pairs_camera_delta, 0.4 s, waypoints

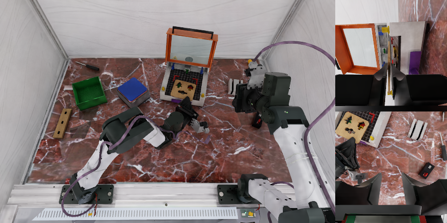R 273 -39 755, -16 -35 92, 98 -15 11, 43. L 95 -52 927, 58 -65 49, -7 55 83, 5. Camera 857, 1 -51 -86

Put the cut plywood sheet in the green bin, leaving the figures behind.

R: position x=+0 y=+0 z=+0 rotation rx=-0.1 ry=+0.4 rz=+0.2 grip=+1 | L: position x=-2 y=-11 z=-22 rotation rx=+1.0 ry=+1.3 rz=-1.2 grip=-5
